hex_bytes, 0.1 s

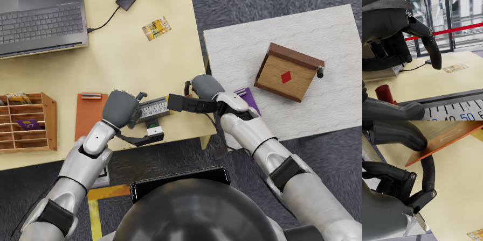R 17 1225 274, -49 86 -12, -25 0 97, 0, tips 49 122 88, 41 127 115, 16 103 60, 2 115 66, -20 114 63. L -117 1163 243, 26 86 44, -36 51 -78, 46, tips 57 -102 112, 46 -161 112, 21 -111 51, 1 -118 56, -19 -119 55. Camera 1260, 0 99 16, 100 0 0

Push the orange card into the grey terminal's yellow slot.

827800817800800800FFF800800800800800800800800800800800800800800800800800800800800800786800800800800800800800800800800800800800800800
